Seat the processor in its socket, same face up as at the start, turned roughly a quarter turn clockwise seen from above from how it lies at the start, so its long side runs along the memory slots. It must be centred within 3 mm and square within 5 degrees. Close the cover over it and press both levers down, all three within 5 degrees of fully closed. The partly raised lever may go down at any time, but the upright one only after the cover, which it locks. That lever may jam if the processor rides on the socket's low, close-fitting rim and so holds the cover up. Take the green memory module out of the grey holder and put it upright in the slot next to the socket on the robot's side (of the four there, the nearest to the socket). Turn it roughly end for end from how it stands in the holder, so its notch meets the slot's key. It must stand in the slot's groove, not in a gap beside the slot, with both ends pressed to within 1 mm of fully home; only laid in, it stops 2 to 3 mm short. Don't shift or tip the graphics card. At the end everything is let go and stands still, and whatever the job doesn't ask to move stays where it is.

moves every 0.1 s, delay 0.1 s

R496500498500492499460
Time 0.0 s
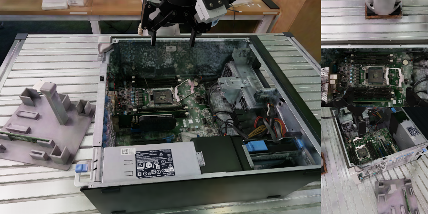C551 R511579360497599510600502509088

R491500495499485499460
R488500493499480499460
R487500493498480499476
R488500495499479498492
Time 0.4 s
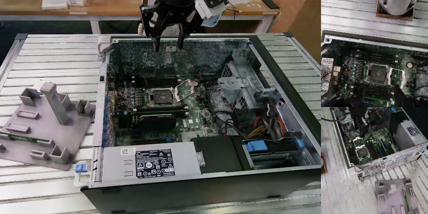C551 R508579358496600509596501527051

R487500495499479498500
R488500495499479498500
R487500494498480498500
R487500494498480498500
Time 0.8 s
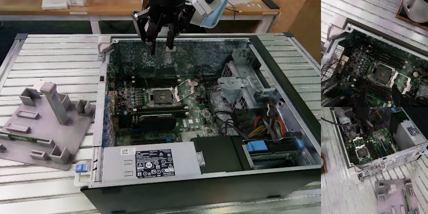C551 R503579357497600506586500552046

R487500495499480499500
R487500495499479499500
R487500495499479499500
R486500495498480498500
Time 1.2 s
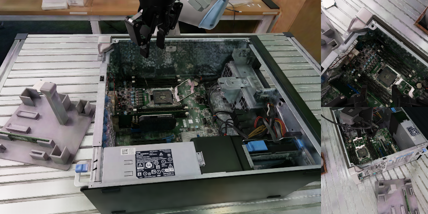C551 R499579355497600504569499572046

R486500495499480498500
R481493495499480498500
R477486494499479498500
R474480494498479498500
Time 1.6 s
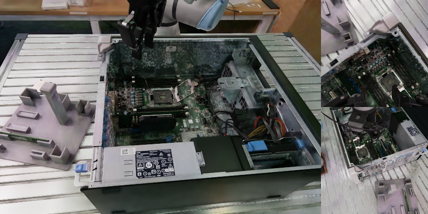C551 R493578353499600502548499588046

R474481494498479498500
R483488496499487499500
R492495498500495500500
hold
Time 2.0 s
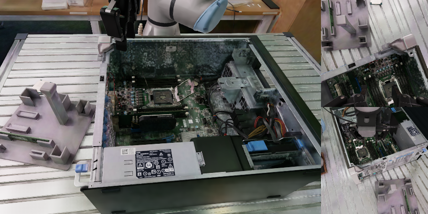C551 R485572351501600500528500596046

hold
R492503498
R468514494
R434529492
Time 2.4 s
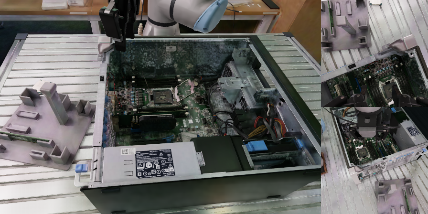C551 R483573351500600500528500596046

R405546497
R387558511
R380566527
R386567543
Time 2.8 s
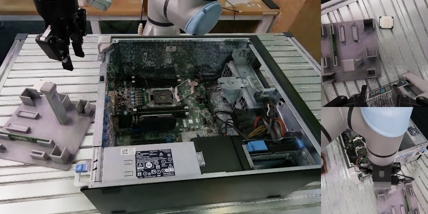C551 R448589352500600500528500596046

R403563551
R427552550
R455535535
R481516517
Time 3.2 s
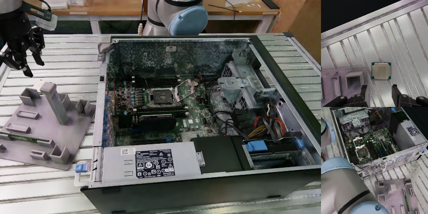C551 R415611369500600500528500596046

R496504504
hold
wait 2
R501512500
R503533498
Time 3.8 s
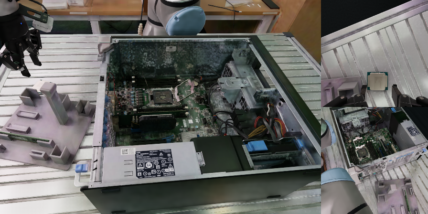C551 R412613371500600500528500596046

R504541498
R504527498
R502508499
hold
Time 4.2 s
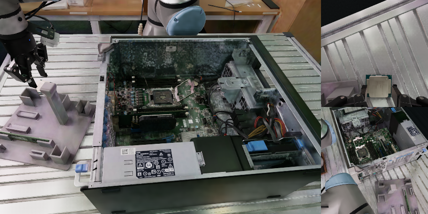C551 R412624371500600500528500596046

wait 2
R500502500
R500502500
R500503500
R500503500
R500503500
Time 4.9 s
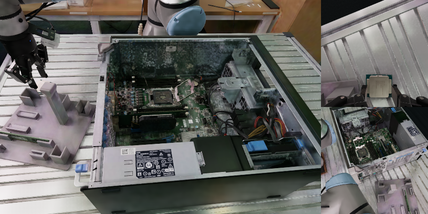C551 R413625370500600500528500596046

R500503500
R500503500
R500503500
R500503500
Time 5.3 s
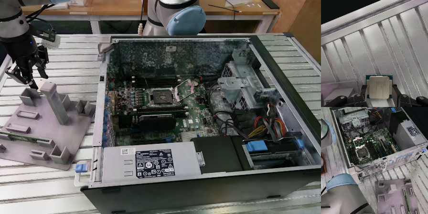C551 R413626370500600500528500596046

R500503500
R500502500
R500502500
R500502500
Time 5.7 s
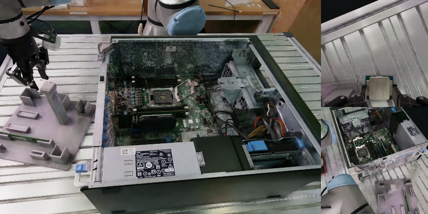C551 R413627370500600500528500596046

R500503500
R500503500
R500503500
R500502500
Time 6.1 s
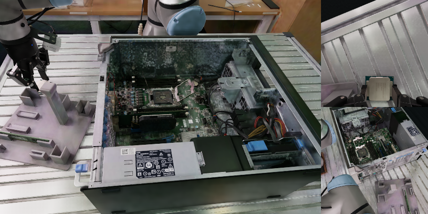C551 R413628370500600500528500596046

R500502500
R500502500
R500502500
R500502500
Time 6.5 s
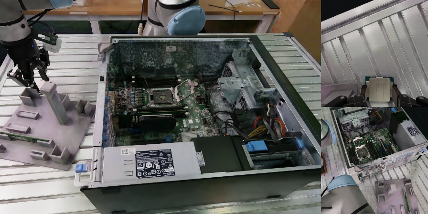C551 R413628370500600500528500596046

hold
R500502500
hold
R500502500
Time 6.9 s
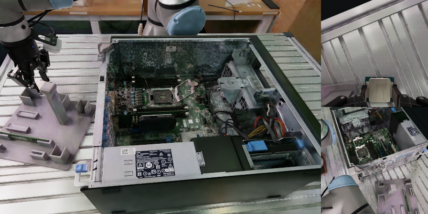C551 R413629370500600500528500596046

hold
hold
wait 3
R500501500500500500460
R500500500500500500460
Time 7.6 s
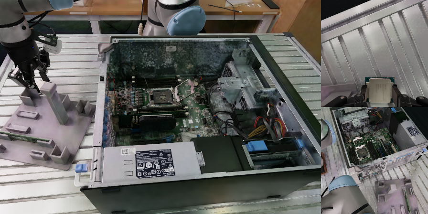C551 R413629370500600500528500596046

R500500500500500500460
R500500500500500500462
R500500500500500500462
R500500500500500500463
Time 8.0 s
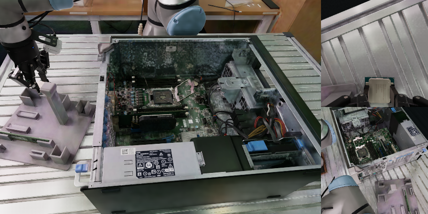C551 R413629370500600500528500596038

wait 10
R501489501
R501477501
R506458500500507500490
R510449498501515501490
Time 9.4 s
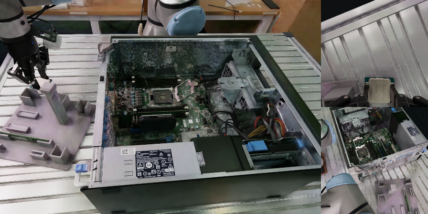C551 R414624371501600500529499596038

R523444493502520501490
R531446489502520501490
R541451485501520501490
R545455484501520501490
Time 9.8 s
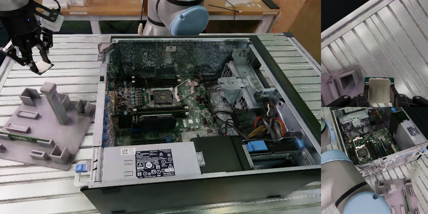C551 R423605368501600502551498586038

R550459484502520501490
R551460485502520500490
R552461488501520500490
R553461490501520501490
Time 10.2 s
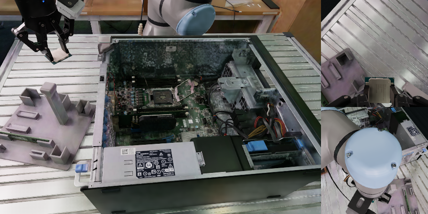C551 R441590363501600505571496570038

R553463494501520501490
R553463496502520501490
R553463501501520500490
R553461504501520501490
